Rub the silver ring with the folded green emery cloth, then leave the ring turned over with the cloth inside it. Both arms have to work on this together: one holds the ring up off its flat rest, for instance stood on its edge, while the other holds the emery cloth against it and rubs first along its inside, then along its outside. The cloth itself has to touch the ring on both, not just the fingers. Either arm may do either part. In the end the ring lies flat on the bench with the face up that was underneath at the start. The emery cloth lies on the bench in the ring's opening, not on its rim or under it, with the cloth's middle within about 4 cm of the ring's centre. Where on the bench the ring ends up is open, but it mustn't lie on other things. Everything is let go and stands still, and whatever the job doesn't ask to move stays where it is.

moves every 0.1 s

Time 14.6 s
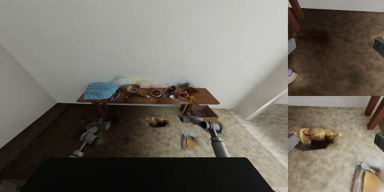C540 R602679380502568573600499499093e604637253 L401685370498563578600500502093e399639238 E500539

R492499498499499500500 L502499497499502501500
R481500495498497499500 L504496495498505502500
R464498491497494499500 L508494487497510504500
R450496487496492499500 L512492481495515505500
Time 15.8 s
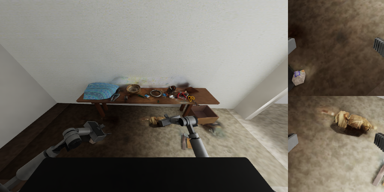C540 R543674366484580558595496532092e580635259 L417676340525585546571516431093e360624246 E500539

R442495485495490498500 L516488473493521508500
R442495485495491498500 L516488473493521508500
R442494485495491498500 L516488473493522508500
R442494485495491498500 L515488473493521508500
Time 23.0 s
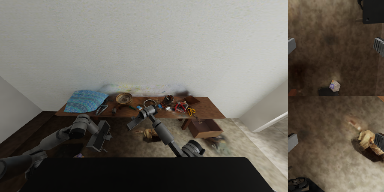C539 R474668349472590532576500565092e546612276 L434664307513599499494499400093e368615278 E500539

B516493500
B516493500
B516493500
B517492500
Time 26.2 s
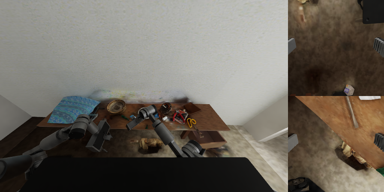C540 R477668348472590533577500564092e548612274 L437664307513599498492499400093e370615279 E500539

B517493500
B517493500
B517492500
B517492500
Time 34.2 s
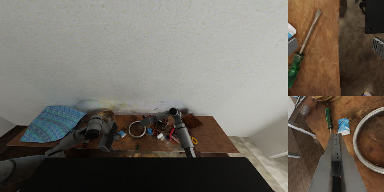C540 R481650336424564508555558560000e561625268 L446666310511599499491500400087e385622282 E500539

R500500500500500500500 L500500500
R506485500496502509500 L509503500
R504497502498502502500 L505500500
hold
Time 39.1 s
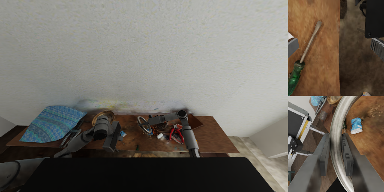C539 R493639336409541502537580548014e568626268 L457667312508600499493500400086e399624282 E500539

R530466506484509524490 L539505503500499503493e551505498
R531468507484509524490 L540506502499499503493
R532471507484509524490 L540506502500499503494
R533472507483509524490 L541505502500499503500
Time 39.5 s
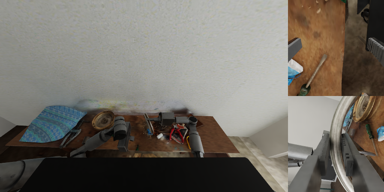C539 R505627339401511509513596525014e570628265 L471670313503600499495499400078e416624284 E500539

R534474506483510524490 L539506502500500503494e548496492
R535476505484510524490 L538506502500500503495e548496487
R531481504486508521490 L526511499
R526485504488507519490 L513515498
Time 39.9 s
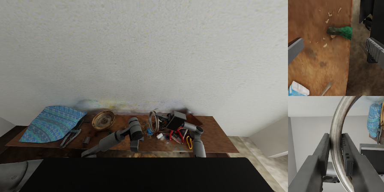C539 R520617342405480525480598502014e568629259 L487674314500600500495500400074e431622282 E500539

R518490503492505513490 L505513498
R511494501495503507490 L501509498e513505483
R505497500497501504490 L500504498e513505484
L501500496
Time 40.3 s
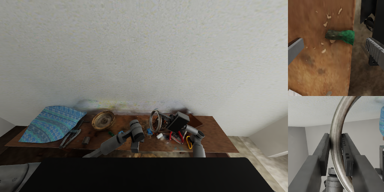C539 R526614343410470532467594494014e567629256 L487679314499600500495500400073e433624278 E500539

L500499497
L500499497
L500499498
L500498498
hold
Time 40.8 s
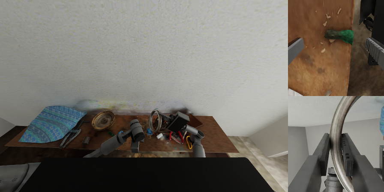C539 R525614342410470532467594494014e567629256 L487679314499600500495500400073e434624277 E500539

hold
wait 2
L501504499500499501500
L501508498
L501512498500498500500
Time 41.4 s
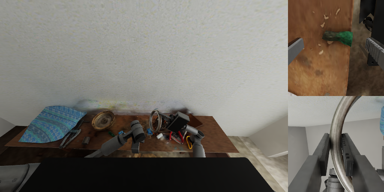C539 R525614342410470532467594494014e566629256 L488681313499600500496499400073e435624276 E500539

L501516498500497500500e506506484
L501514498500499500492e508505483
L501510498499500500492
L500506500500499500495
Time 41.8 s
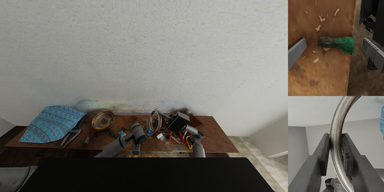C539 R525614342410470532467594494014e566629256 L487686313498600499498499400067e436626272 E500539

L500504500
L500502499e505501493
Le505501494
hold
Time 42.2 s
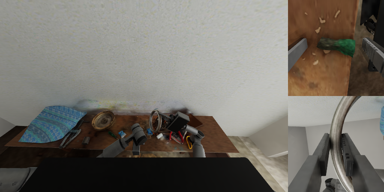C539 R525614342410470532467594494014e566629256 L488687313498600500499500400065e437626270 E500539

hold
hold
L499502500500500500493
L499505500500500500493
L500503500500500500475
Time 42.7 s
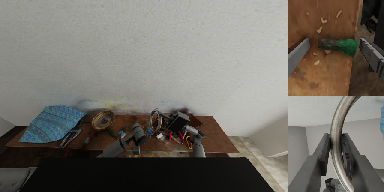C539 R525614342410470532467594494014e566629256 L488687314499600501499501400055e437626270 E500539

L500501498499501500477
L500500498499501499487
L500500497499501499493
L500500499499500500493
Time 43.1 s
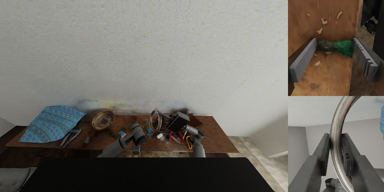C539 R525614342410470532467594494014e566629256 L488687313500600500499500400043e437626270 E500539

L500500499499500500494
L500500499500500500504
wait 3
R499500500 L499496502
R498500500 L498492504
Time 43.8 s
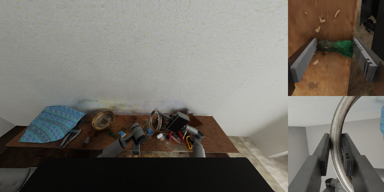C539 R525614342410470532466594494014e566629256 L487686313499600499499499400042e437626270 E500539

R494500500 L497483508
R491500500 L496475512500500499500
R488500500 L498468516499497491500e501497505
R486500500 L499463518498494484500e497499503
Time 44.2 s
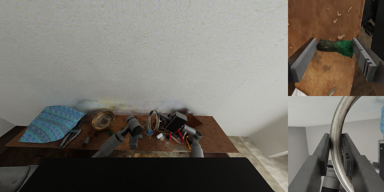C539 R521614343410470532466594494014e564628255 L486675319508600498502498400042e437625273 E500539

R483500500 L501460518497491478500
R480500500 L502457520497489474500
R479500499 L501456520497488473500
R479500499 L502456519497489472500
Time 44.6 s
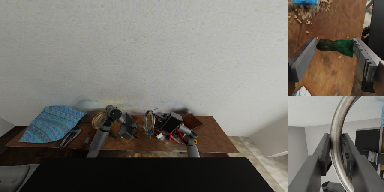C539 R513614343410470532466594494014e560627254 L487656327547588498516489402042e435625273 E500539

R481500500 L502456520497489472500
R482500500 L502455520496489472500
R485500500 L502455520496489472500
R487500500 L502454520497488472500
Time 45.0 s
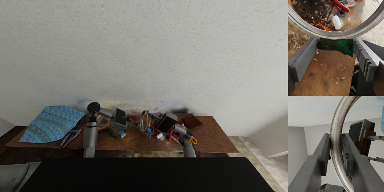C539 R506614343410470532466594494014e557625253 L487640335576565503524476406042e436624274 E500539

R490500500 L501459518497490475500
R492500499 L501466515497492478500e498501498
R495500499 L501476510498494485500e496503497
R497500500 L500487506499497492500
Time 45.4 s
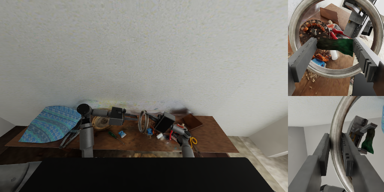C539 R503614343410470532466594494014e555624252 L488624341592537512526464411042e437624273 E500539

L500494503500499497500
L500498501
hold
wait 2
L502504501505501500500
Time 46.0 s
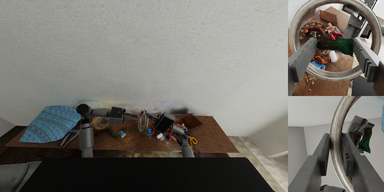C539 R503614343410470532466594494014e555624252 L488623342593535513526465410042e437624272 E500539

L504508501509503501500
L507516502517507502500
L510522503526510503500
L510525503528510503500
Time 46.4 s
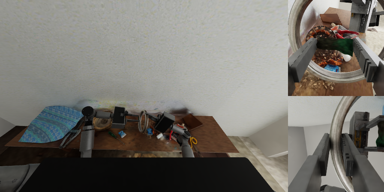C539 R503614343410470532466594494014e555624252 L491629343593535513517491402042e434626270 E500539

L511526503528511503500
L510525503526510503500
L508523503524509503500
L503519501513505502500
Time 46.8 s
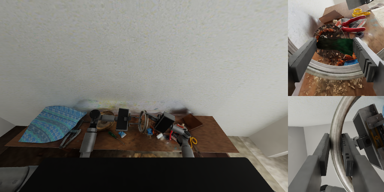C539 R503614343410470532467594494014e555624252 L496640345593534513501533406042e428629267 E500539

L498515500504501501500
L497510500e491503498
L498506500e492502499
L499503495491497499500
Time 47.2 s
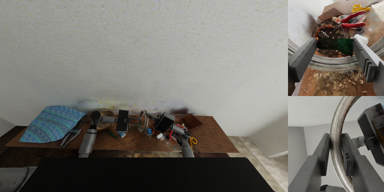C539 R503615343410470532467594494014e555624252 L495644344593534513501533406042e426630265 E500539

L501502489482494497500
L502502485476492497500
L503500483472490496500
L504497482470489496500
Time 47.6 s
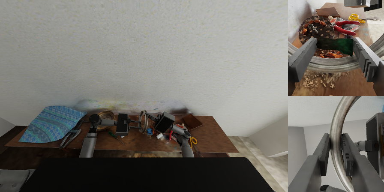C539 R503615343410470532466594494014e555624252 L496644338593534513515495401042e432630260 E500539

L505494482469489496500
L506491484469489496500
L506489485469489495500
L506487489470490495500e512497493
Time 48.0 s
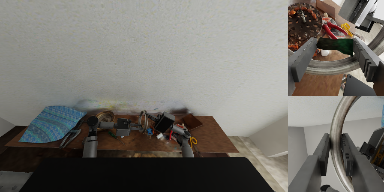C539 R503615343410470532466594494014e555624252 L498641332593534513528453416042e441628256 E500539

L507486491471490496500e507498495
L505488494476491497500
L505490496480493497500
L501498499498500500500e489506499
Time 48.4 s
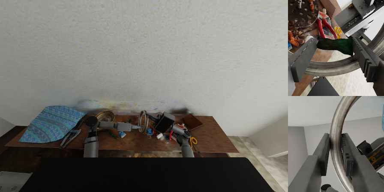C539 R503614342410470531466594494014e555624252 L500636330593534513535425444042e445627255 E500539

L498507501516506502500e472514497
L494514504524509503500
L494515507528510504500
L493513510530510505500
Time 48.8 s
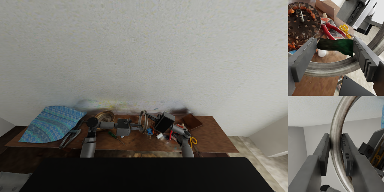C539 R503615343410470532467594494014e555624252 L498640332593533513528454416042e434631255 E500539

L493512512531511505500
L494510515531511504500
L495508516531511504500
L495505517530511505500
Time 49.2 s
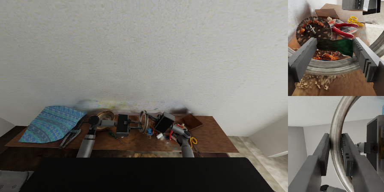C539 R503615343410470532467594494014e555624252 L496644339594533513513501401042e424633260 E500539

L496502518529511505500
L497500516525509503500
L498498513520507503500
L500500501501500501500
